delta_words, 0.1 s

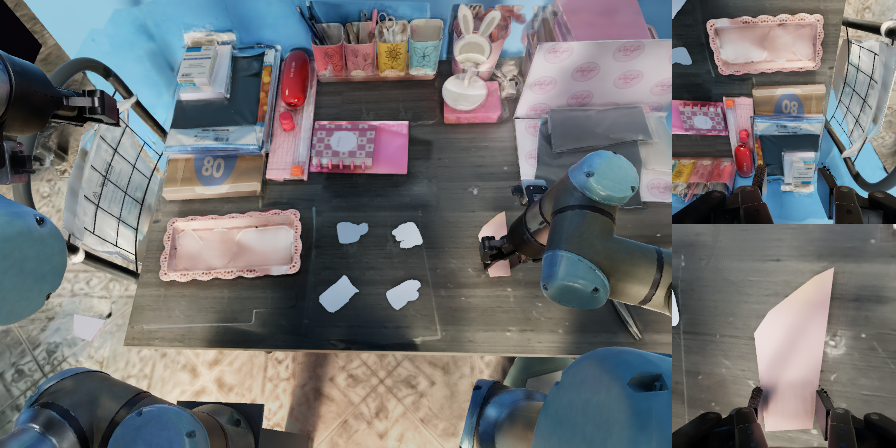R 225 822 317, -20 98 3, 98 20 3, 46. L -352 419 377, 1 86 51, -100 -1 4, 44. Camera 863, -9 89 45, 99 10 0

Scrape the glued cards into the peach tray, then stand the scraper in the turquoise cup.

R left 2 up 9 near 4 tipaway 1 cw 2 tipleft 6 close 13 L close 1
